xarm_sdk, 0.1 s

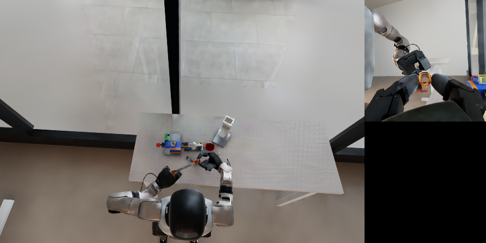R 272 -52 161, -27 93 26, 95 30 -9, 18, tips -11 70 127, -11 96 125, -47 42 59. L 208 73 108, 52 -23 -82, 32 -84 44, 15, tips 5 73 123, 6 94 129, 45 42 56. Camera -99 14 1254, 48 3 -88, 6 -100 1
right.set_servo_cartesian([271.8, -52.2, 161.3, -19.2, -74.3, -53.7])
right.set_gripper_position(157)
right.move_thumb(-10.9, 70.2, 126.9)
right.move_index(-11.1, 96.3, 124.6)
right.move_middle(-47.4, 41.9, 59.0)
left.set_servo_cartesian([207.6, 73.1, 107.5, 151.9, -21.5, 31.9])
left.set_gripper_position(133)
left.move_thumb(4.9, 72.5, 122.7)
left.move_index(6.2, 94.4, 128.7)
left.move_middle(45.1, 41.8, 55.6)

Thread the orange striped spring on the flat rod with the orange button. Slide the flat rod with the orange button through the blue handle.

right.set_servo_cartesian([268.7, -50.8, 158.2, -19.4, -75.7, -54.0])
right.set_gripper_position(0)
right.move_index(-11.2, 96.6, 124.7)
left.set_servo_cartesian([207.5, 73.1, 107.7, 152.0, -21.5, 31.8])
left.set_gripper_position(0)
left.move_index(6.3, 94.7, 128.8)
left.move_middle(45.1, 41.8, 55.5)
